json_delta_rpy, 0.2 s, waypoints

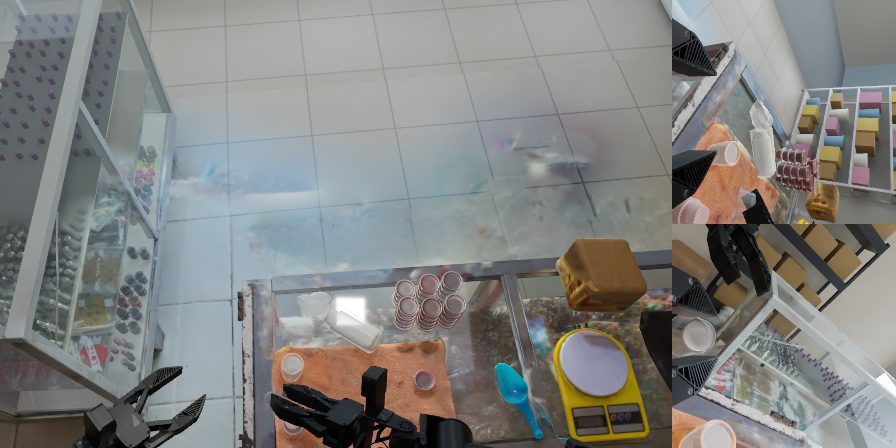R 303 135 143, 40 87 -30, 58 -49 -65, 35. L 319 306 158, 67 -66 -34, -71 -71 0, 68. Camera 75 42 1258, 48 0 -88, 1 -100 1

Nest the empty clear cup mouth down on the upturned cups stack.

{"right": {"position": {"x": -40.0, "y": -0.6, "z": -30.0}, "rotation": {"roll": -26.5, "pitch": -12.2, "yaw": 17.2}, "grip": 0.32}, "left": {"position": {"x": 0.2, "y": 0.7, "z": 0.2}, "rotation": {"roll": -0.1, "pitch": 0.4, "yaw": -0.2}}}
